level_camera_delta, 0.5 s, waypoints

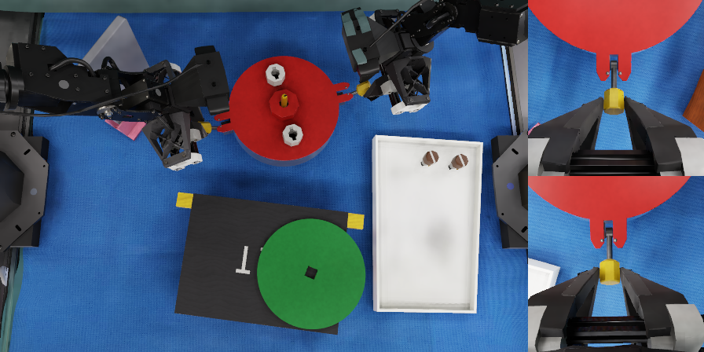R 153 709 303, -37 92 -9, -25 -1 97, 19. L -113 703 234, 38 92 10, 25 0 -97, 19. Camera 792, -2 98 21, 100 2 0

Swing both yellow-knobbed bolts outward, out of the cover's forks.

R500500500500500500495 L496507500499500502495
